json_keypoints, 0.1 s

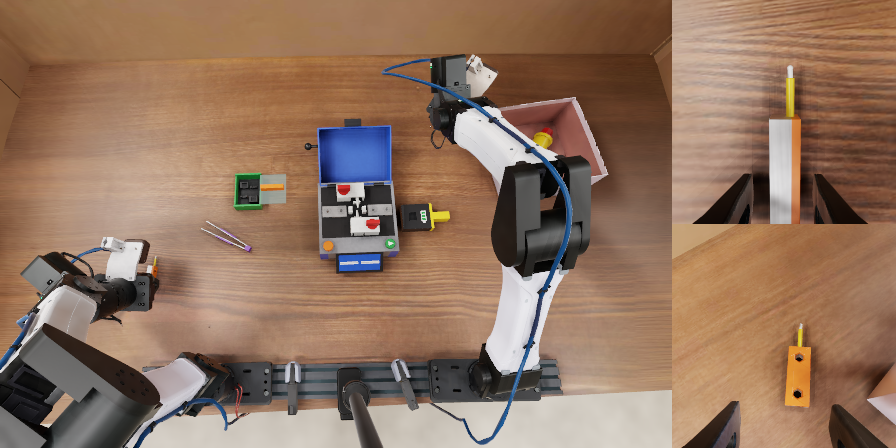R 565 -255 73, 58 -43 -69, -62 -78 -3, 45. L 188 412 16, 33 -3 -94, -6 -100 1, 30. Camera 63 31 787, 31 -1 -95, -1 -100 0
{"right": {"points": [494.6, -202.7, 155.7, 584.7, -229.5, 74.3, 544.6, -280.1, 72.3]}, "left": {"points": [147.8, 415.3, 129.1, 186.5, 386.4, 16.4, 189.3, 436.8, 15.8]}}

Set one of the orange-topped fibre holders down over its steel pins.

{"right": {"points": [496.5, -205.6, 129.5, 584.6, -242.7, 50.2, 542.1, -290.6, 51.3]}, "left": {"points": [147.8, 415.2, 129.1, 186.3, 386.2, 16.3, 189.2, 436.7, 15.7]}}
